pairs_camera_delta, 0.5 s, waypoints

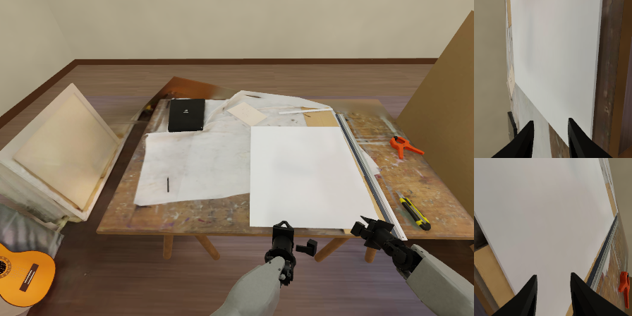R 463 235 867, -15 -27 95, 36 -91 -20, 29. L 168 243 826, 27 -30 91, 0 95 31, 29. Base. Camera 850, -1 -71 -70

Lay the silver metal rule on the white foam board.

R: position x=+6 y=-21 z=+9 rotation rx=-8.5 ry=+2.3 rz=+18.9 grip=+2 | L: position x=+2 y=+5 z=+0 rotation rx=-0.2 ry=+0.2 rz=+0.4 grip=+1 | base forward=+0 left=+0 turn_left=+0.0
